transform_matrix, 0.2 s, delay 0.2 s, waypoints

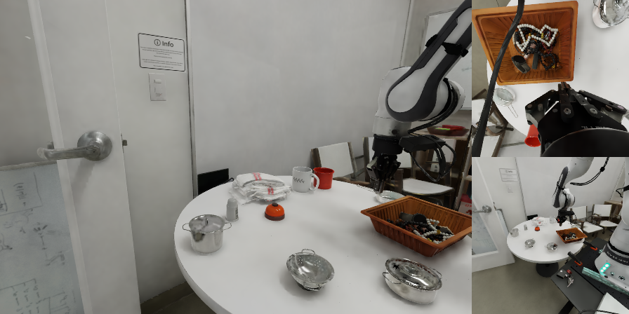R 520 -157 136, 3 -1 -100, 46 89 1, 0. Camera 430 639 403, 61 -75 -25, -78 -63 1
matrix: -0.890 0.456 0.030 0.520 0.456 0.890 -0.008 -0.157 -0.030 0.007 -1.000 0.136; gripper: 0.000

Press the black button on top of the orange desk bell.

matrix: -0.892 0.452 0.002 0.575 0.452 0.892 0.000 -0.141 -0.002 0.001 -1.000 0.126
